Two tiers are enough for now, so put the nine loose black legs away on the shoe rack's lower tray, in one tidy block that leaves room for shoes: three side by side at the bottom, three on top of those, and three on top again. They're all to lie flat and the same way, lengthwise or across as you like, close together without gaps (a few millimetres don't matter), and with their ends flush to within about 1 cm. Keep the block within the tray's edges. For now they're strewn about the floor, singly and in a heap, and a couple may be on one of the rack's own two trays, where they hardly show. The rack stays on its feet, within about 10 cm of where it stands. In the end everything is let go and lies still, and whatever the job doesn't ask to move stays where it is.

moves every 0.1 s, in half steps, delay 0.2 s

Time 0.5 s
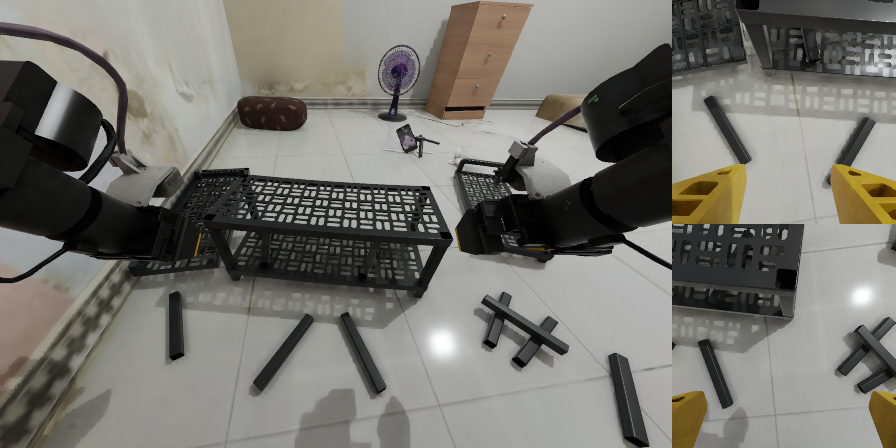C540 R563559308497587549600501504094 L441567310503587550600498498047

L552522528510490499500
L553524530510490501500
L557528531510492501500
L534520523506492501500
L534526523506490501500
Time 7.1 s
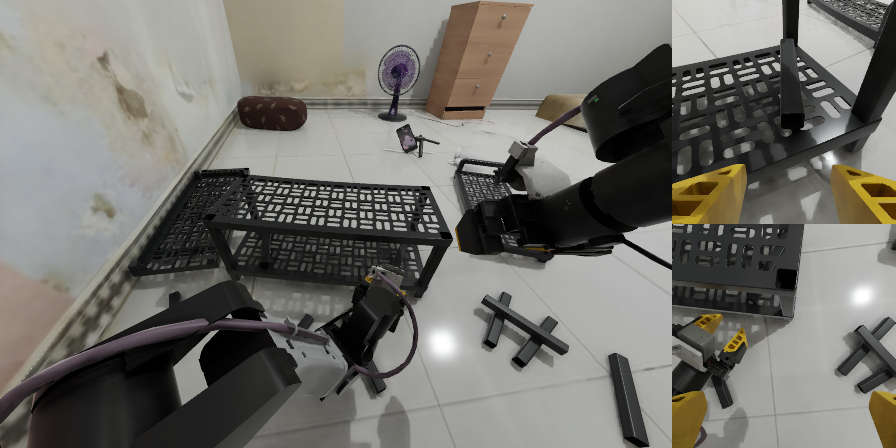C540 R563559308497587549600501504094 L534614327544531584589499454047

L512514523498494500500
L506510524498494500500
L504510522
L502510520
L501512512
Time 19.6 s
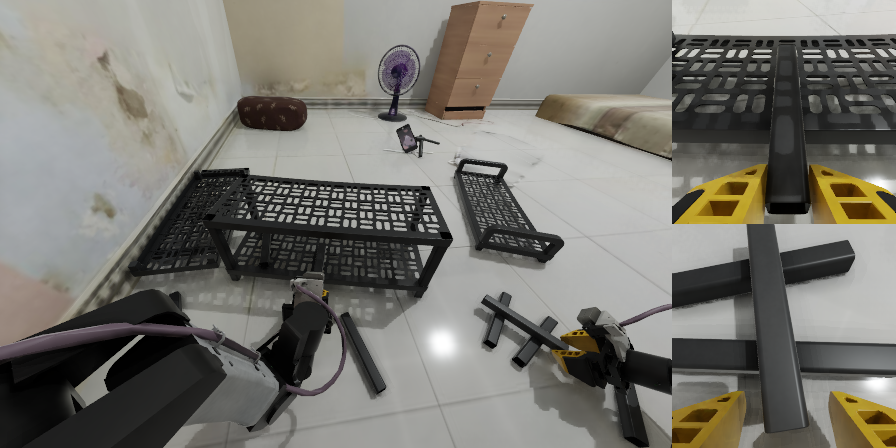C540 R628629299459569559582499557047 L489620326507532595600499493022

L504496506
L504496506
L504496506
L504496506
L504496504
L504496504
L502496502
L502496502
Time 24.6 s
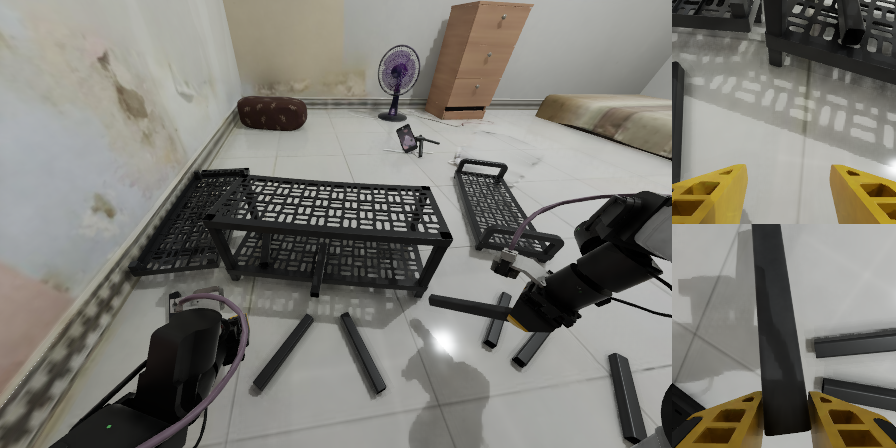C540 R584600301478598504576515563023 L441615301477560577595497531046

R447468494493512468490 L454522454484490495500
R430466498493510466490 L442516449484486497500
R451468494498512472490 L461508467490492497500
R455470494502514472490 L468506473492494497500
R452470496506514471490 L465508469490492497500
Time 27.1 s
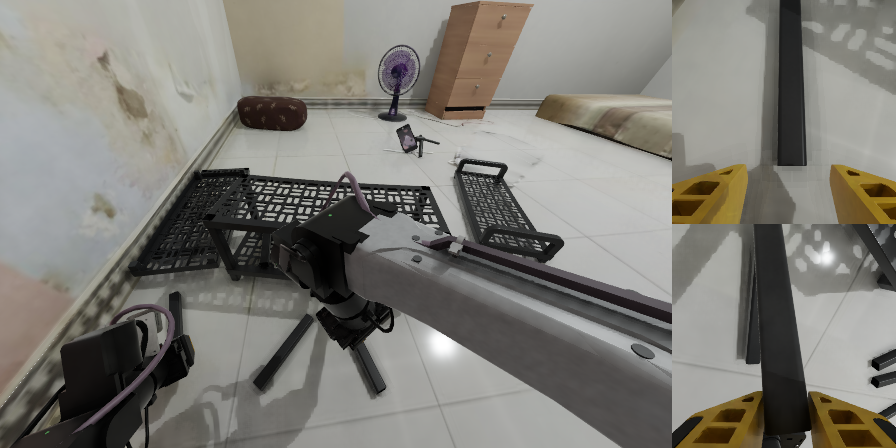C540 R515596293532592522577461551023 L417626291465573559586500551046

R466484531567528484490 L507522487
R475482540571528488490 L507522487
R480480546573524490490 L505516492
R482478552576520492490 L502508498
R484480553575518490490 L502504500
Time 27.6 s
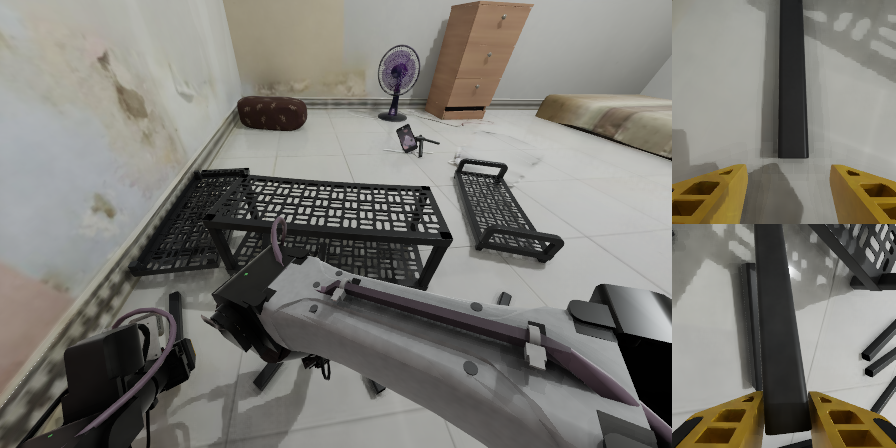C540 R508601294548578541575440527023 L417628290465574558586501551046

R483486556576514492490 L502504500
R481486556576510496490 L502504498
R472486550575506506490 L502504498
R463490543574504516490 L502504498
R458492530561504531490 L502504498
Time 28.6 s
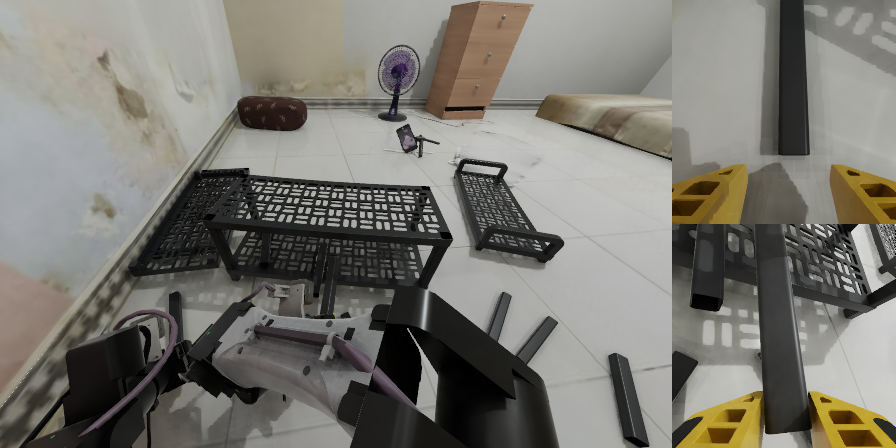C540 R497613303548557567585452480023 L417628289465574557586501551046

R485462539504500546490
R488464543503498542490
R492462545505496534490
R494460545506494530490
R499462532506494520490
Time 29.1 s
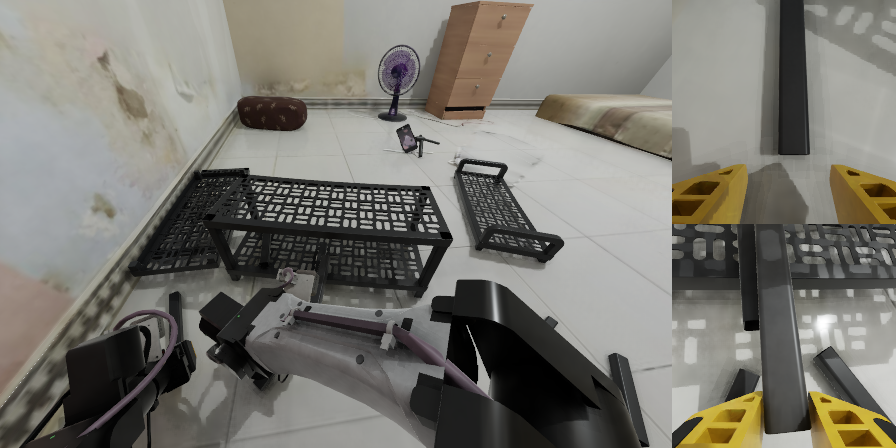C540 R491614310527570566596483478023 L417628289465574557586501551046

R502462528507496513490
R502462530509496511490
R503460532511498511490
R506458530511498509490
R508456521511500507490
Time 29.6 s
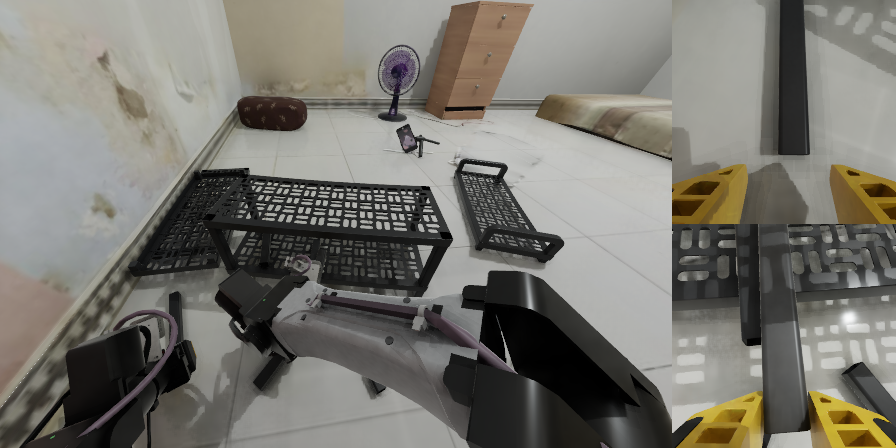C540 R490615315518573566598494481023 L417628289465574557586501551046

R508458521513500507490
R508458523513502507490
R510458527514502505490
R512458529514502505490
R512458523514502503490
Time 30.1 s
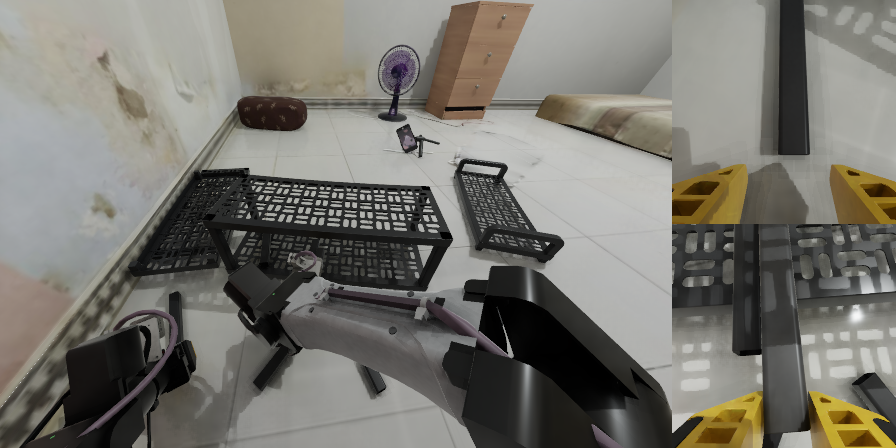C540 R489616318514574565598497483023 L417628289465574557586501551046

R513460517512504501490
R511458513512504503490
R509458513512504503490
R511458513512504503490
R511456513512504503490
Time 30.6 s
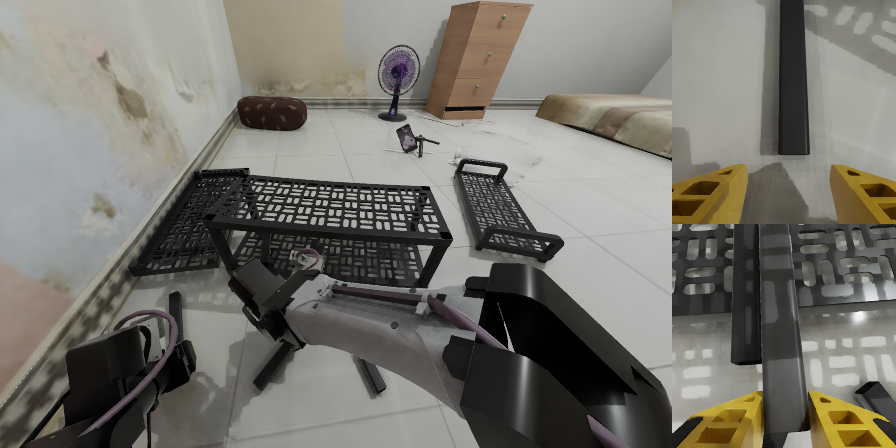C540 R489616319513574566599497483023 L417628289465574557586501551046

R511456513512504503490
R511456515514504503490
R511456515514506503490
R511456513514506503490
R511454513514506503490
R511454513514506503490
R511454515514506503490
R511456515514506503490
R511454515514506503490
R511456513514506503490
R511456513514506503490
R511456515514506503490
R511456515514506503490
R511454515514506503490
R511454513514506503490
R511454513514506503490
R511456515514506503490
R511454515514506503490
R511454513514506503490
R515442517518508503490
R518428521522508504490
R522418524524510504490
R526408526526512504490
R524416524526512504490
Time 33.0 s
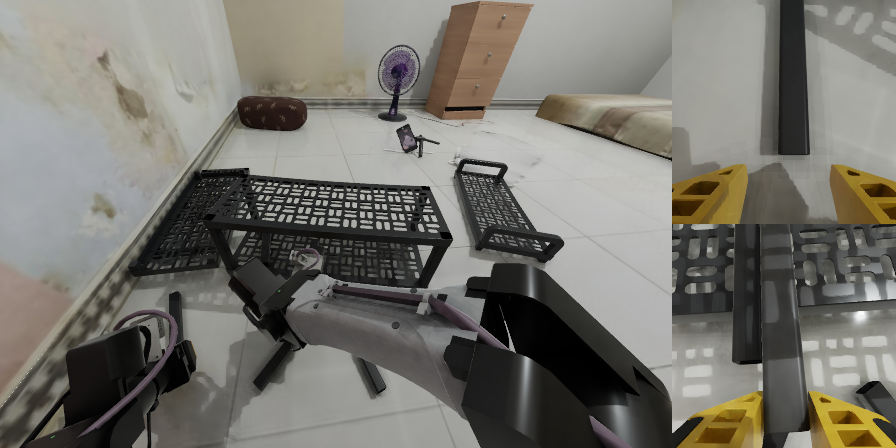C540 R489615319512574566599498483022 L417628289465574557586500551046

R518426523524510502490
R508434519520508502490
R500438520520506502490
R490442521518504503490
R484444521518504503490
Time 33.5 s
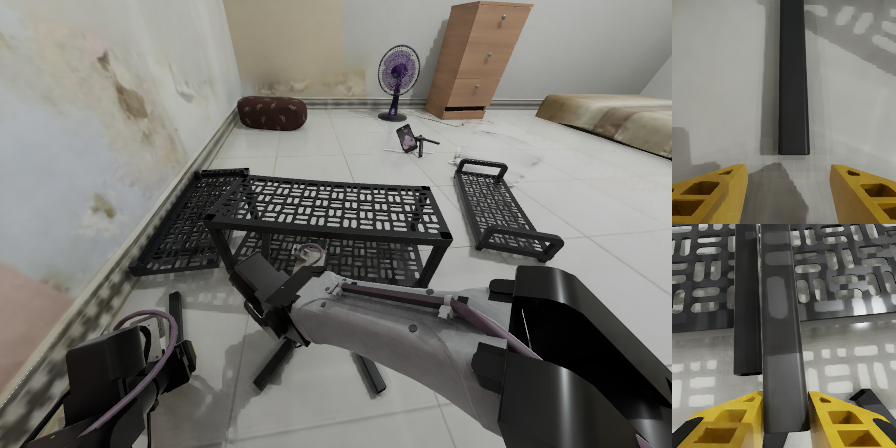C540 R490612320513572569598499482022 L417628289465574557586500551046

R484448521518502503490
R483458517516502501490
R483466515514502499490
R477468516514500499490
R477466516514500499490
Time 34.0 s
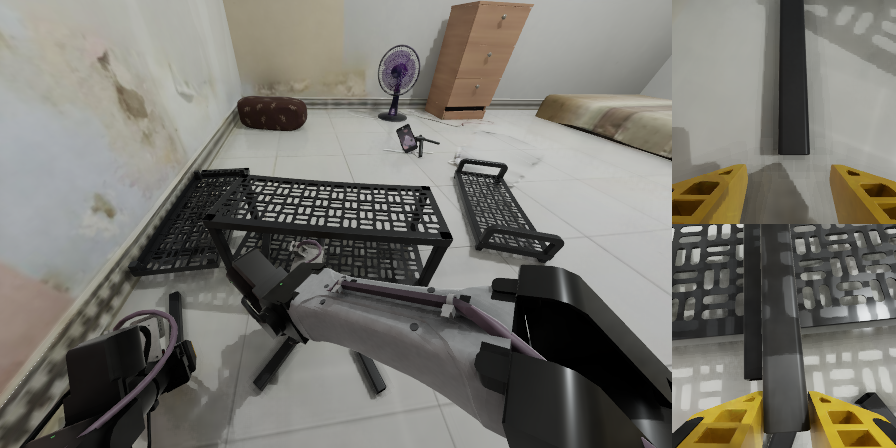C540 R488611321512571569598501482022 L417628289465574557586500551046

R479464514514500501490
R481460514514502501490
R485460515514502501490
R487458515514502503490
R491460515514504501490
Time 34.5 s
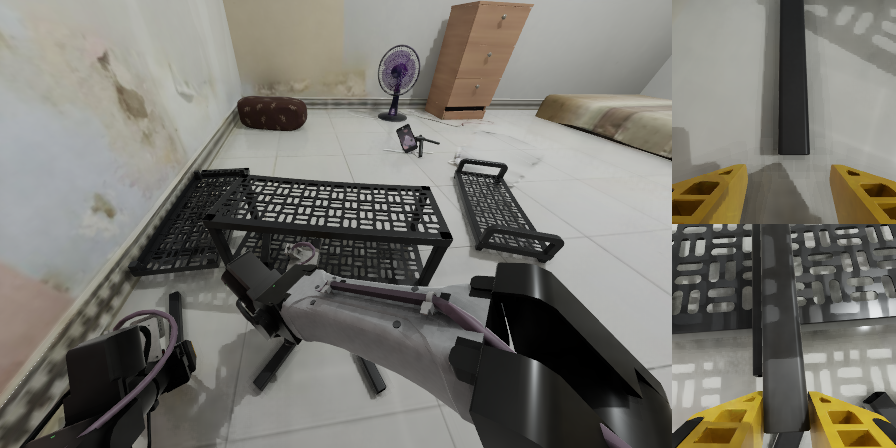C540 R486611321511571569599500484022 L417628289465574557586500551046

R491460515514504501490
R491460515514504501490
R493460513514502501490
R493460513514502501490
R493460513514504501490
R493460513514504501490
R493460513514504501490
R493460513514504501490
R493460513514504501490
R493460513514504501490
R493460513514504501490
R495466512512502501490
R501476508510502499490
R502484506506502500490
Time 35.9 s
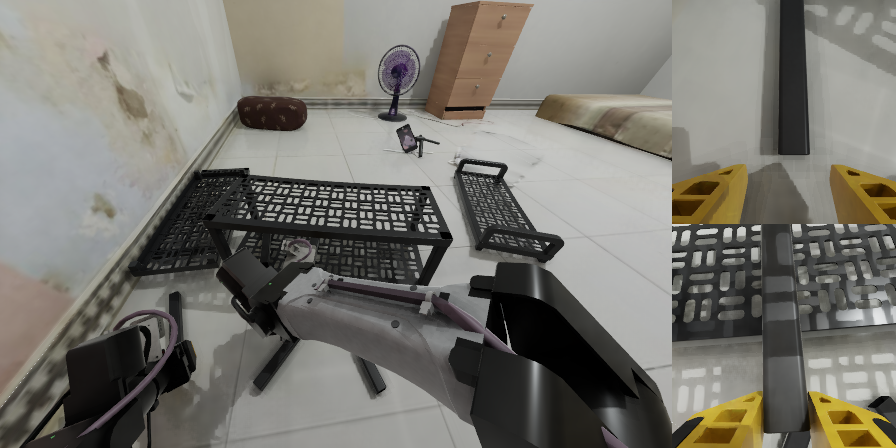C540 R485609322511569572599501483022 L417628289465574557586500551046

R500486504
R500486504
R500486504
R498486502
R498488502
R498488502
R500488502
R499498508 L499508508
R495508510502498500490 L497516516
R495516514500498500490 L495524516
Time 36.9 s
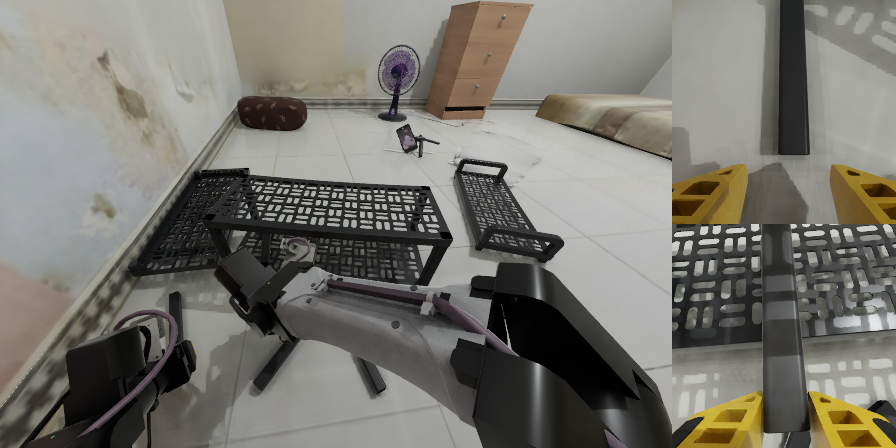C540 R485608323512568572599501483022 L417628290465573559586500551046

R497526514 L497530512
R499522512 L500522506
R501520512496496498490 L500516506500502498500
R501518512 L499514506
R501522512 L499518506
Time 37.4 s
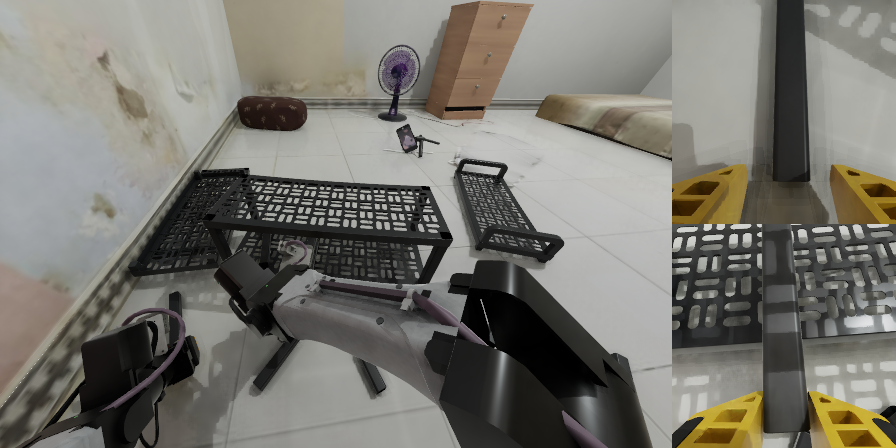C540 R483611324511567573599501484022 L416632293465573558586500552046

R505526514 L500520504
R507528513 L498518504
R511524511 L500512502
R511520509 L500510502
R511518507 L498506502
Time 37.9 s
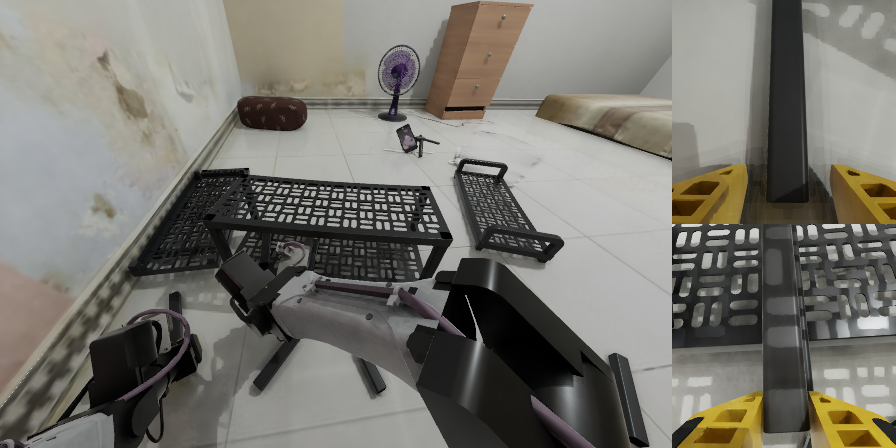C540 R482613326510567573599501486022 L415635295466574558586500551046

R513518507 L500506500
R512518505
R512516505
R512516505
R512516505
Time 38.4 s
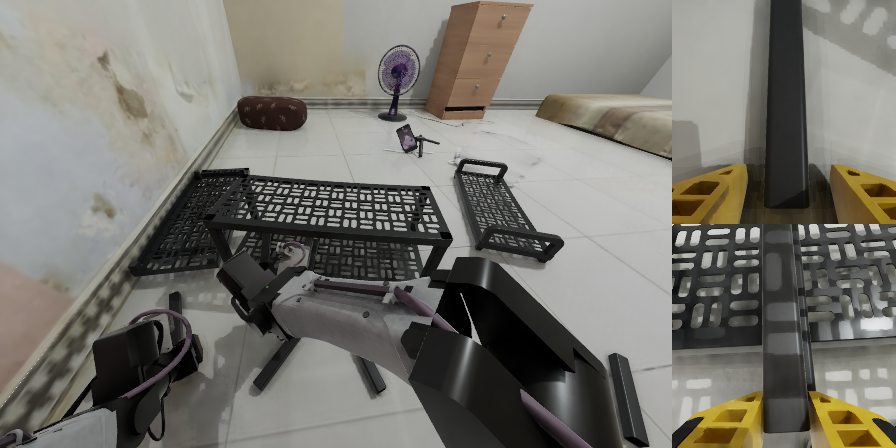C540 R481614326510567573599501486022 L415636295466574558586499551046

R512516505
R512516505
R512516501
R510514497
R506510496
R504508498
R504506498
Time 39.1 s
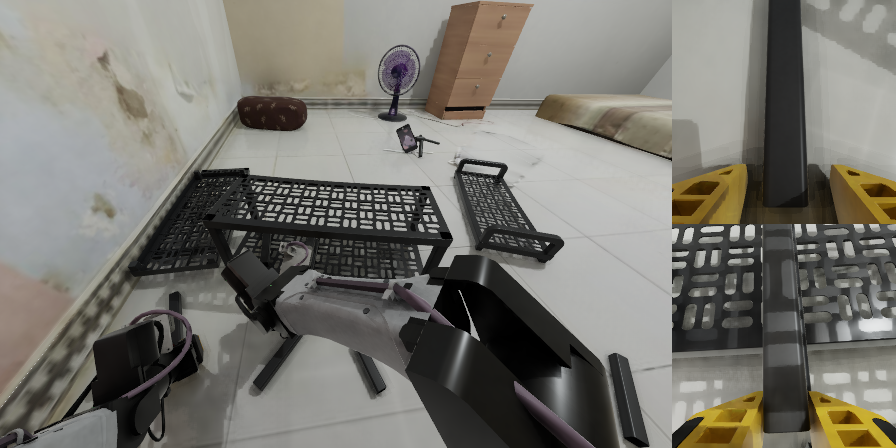C540 R483615327510568573599501486022 L415636295466574558586499551046

R504506498
R504504498
R504504498
R504504500
R504504500
R504504500
R502504498
R502504498
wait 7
R500500500498500500525 L498500500500498500460
R500500500498500500525 L498500500500498500460
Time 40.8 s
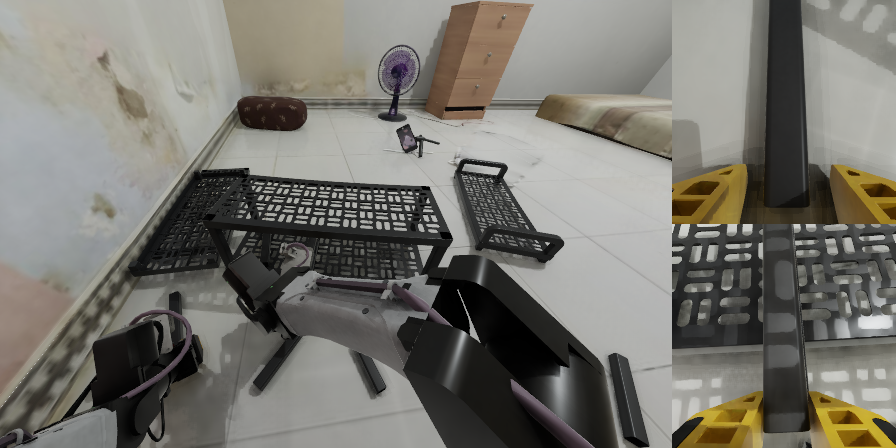C540 R483616327510569572599500486022 L415636295466574558586500551046

R500498500498500500520 L500500500500498500478
L500500500500500500480
L500500500500500500480
L500500500500500500480
R499492484
R496486470
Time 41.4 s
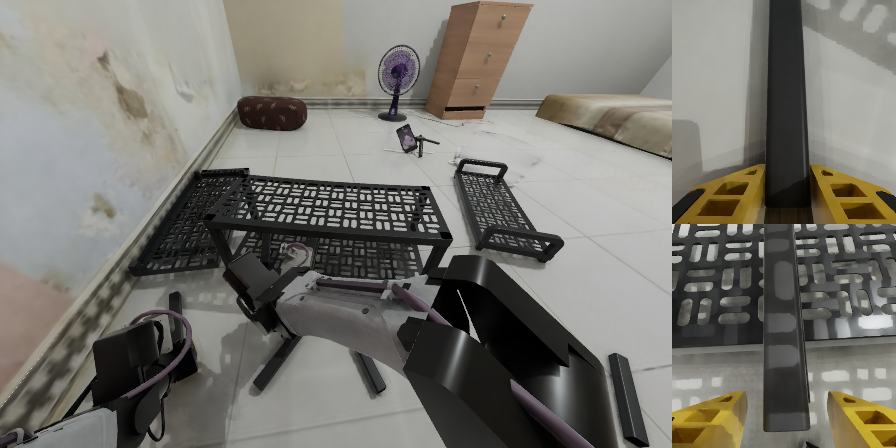C540 R483616326510569572599500486045 L415636295466574558586500551022

R492474449
R486462429504500506500
R489448417505498510500 L500490500
R497432418507500511500 L500480502
R505432433509502513500 L498476504
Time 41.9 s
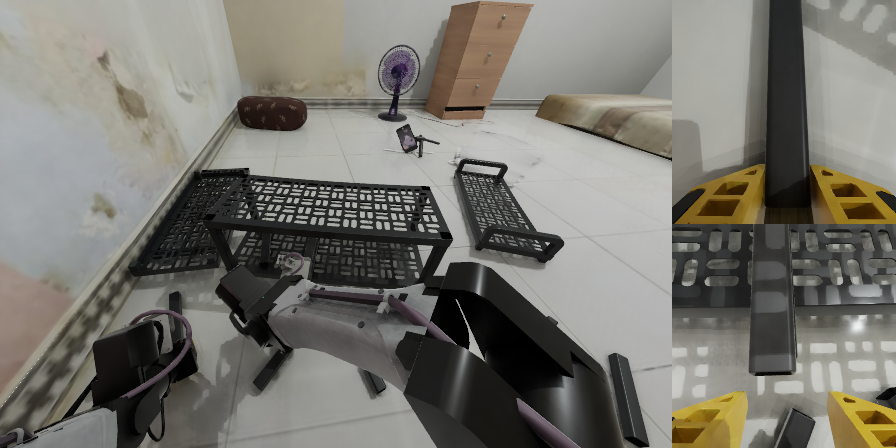C540 R483617316513572568599493489045 L415636295466574558586500551022

R528448446505494512500 L501460510
R552466452499486508500 L501446514
R559472459493480507500 L501440518506502501490
R553476460491474507500 L524432526510508503490
R557482459488470505500 L549428530510516503490
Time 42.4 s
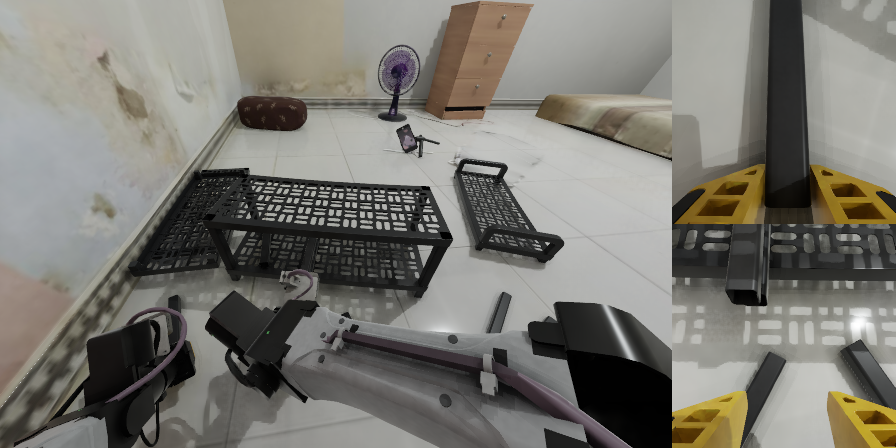C540 R491612303508574566600495494045 L417633292468577555586500551022

R553490461488472503500 L555432530510516503490
R545490464490472503500 L556438527512514503490
R541494466492472505500 L564444523512514503490
R543496464492472505500 L572448518510516501490
R528492476494478504500 L546452518510508501490
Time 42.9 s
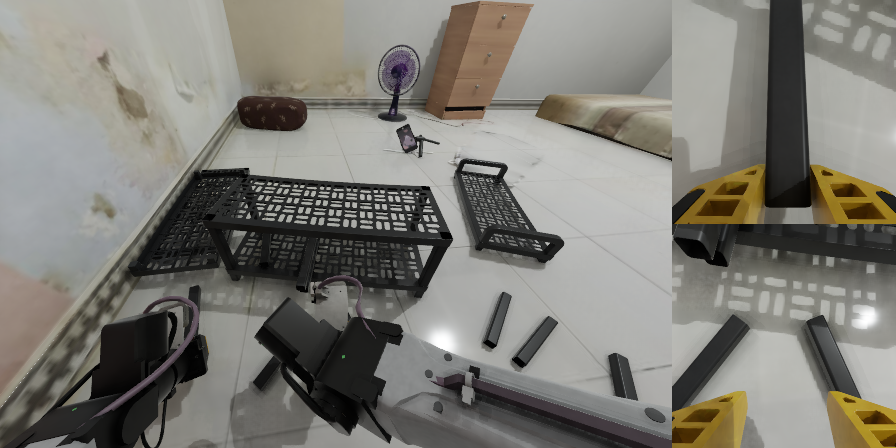C540 R504612296499580560600495508045 L430627294477578559593500536022

R524496476496478504500 L544442520512508501490
R530504471494478502500 L554436522512510501490
R537506467494476502500 L568428524514516501490
R522498476496482504500 L546436524514508499490
R522500476496482504500 L543438531512506499490
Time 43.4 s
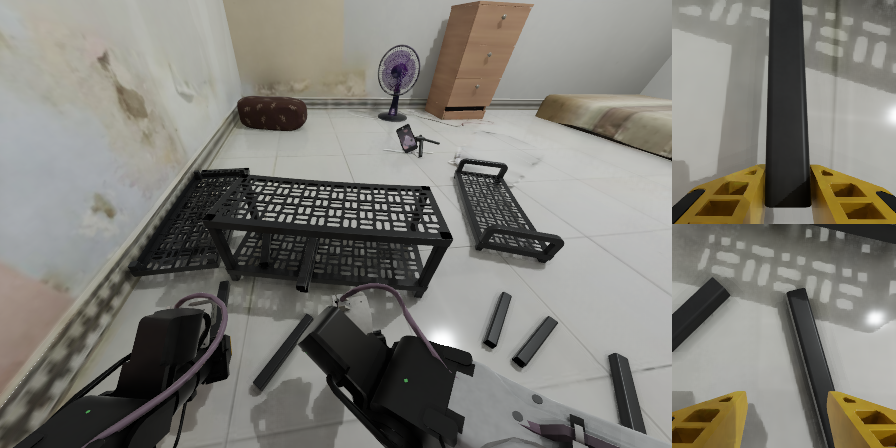C540 R512614291491583556598497520045 L444622295487578562598499521022

R528504472496480502500 L551438538512508499490
R535504467496478502500 L566432545512512499490
R520498476498482502500 L545446534510506501490
R516502477496482502500 L545452536508506501490
R520508474496482502500 L552450544508506501490
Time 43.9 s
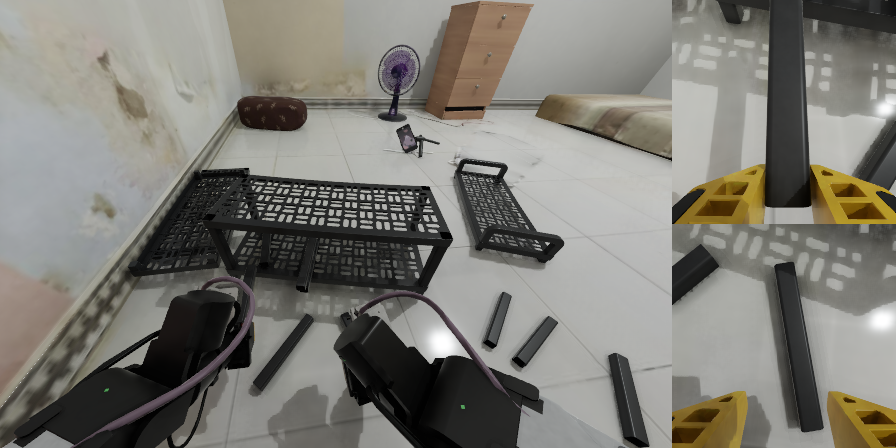C540 R519615287486584553596498528045 L455615300495576565599498510022

R528512470496482502500 L567444555508510499490
R520518472496482502500 L571442556508510499490
R514526477498482502500 L571442556508510499490
R508526481498484502500 L560448549508508499490
R501524488500488504500 L556454544508508499490
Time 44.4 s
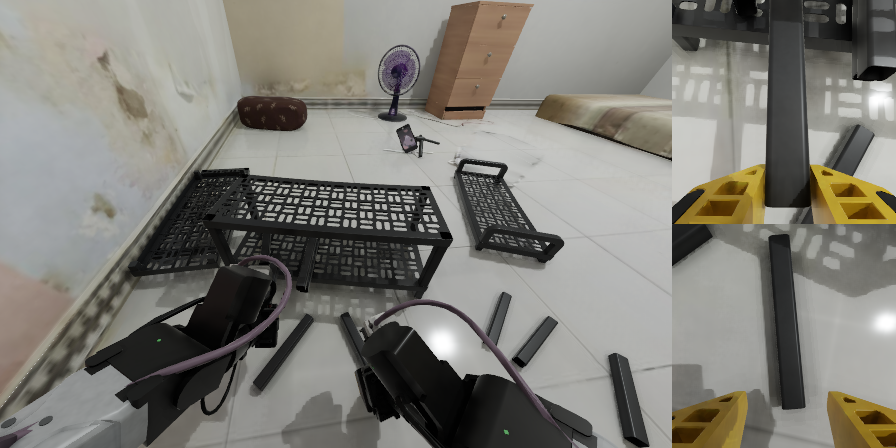C540 R524619282483586548594498535045 L468610308501577564600499500022

R494520495502490506500 L551458538508506499490
R496520494500492504500 L549460536508506499490
R496518496500494504500 L541464537508504499490
R494514499502496506500 L531470536508502499490
R494512499 L527474534508500499490
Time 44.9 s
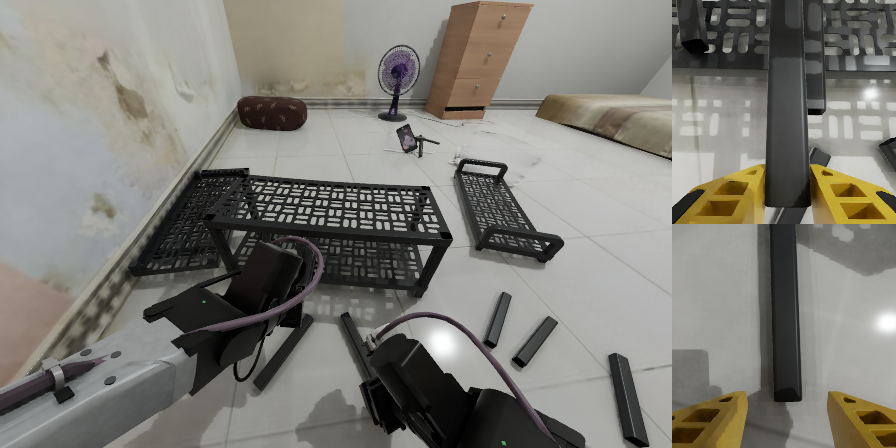C540 R526624281481586547592499539045 L477607314505577564600499494022

R496512496 L525474532510502499490
R496506498 L522470526510502499490
R496508498 L518472525508500499490
R494508499 L516474527508500499490
R494508499 L516478529508500499490
